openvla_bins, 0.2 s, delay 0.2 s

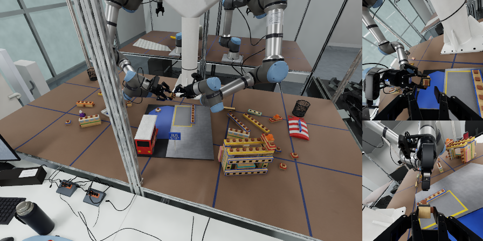R -67 -169 1282, 86 36 37, -25 92 -32, 43. L -21 -176 1234, -66 8 75, 71 40 59, 54. Camera 842, 0 -78 -62

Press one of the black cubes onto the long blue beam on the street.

128 128 128 128 128 128 9 120 130 139 126 127 127 156
